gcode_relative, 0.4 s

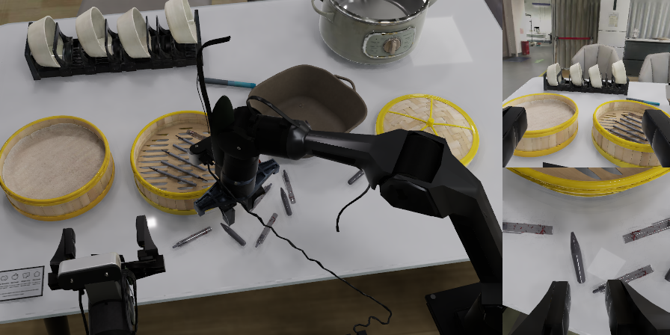R 260 78 80, 3 5 -100, 45 -89 -3, 24. L 182 290 202, 100 0 2, 0 -100 1, 90. Camera -298 165 966, 59 -12 -80, -18 -98 1

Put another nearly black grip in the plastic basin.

T1 G91 G1 X-4.2 Y3.2 Z-19.1 A-1.3 B0.8 C2.4 S24.5
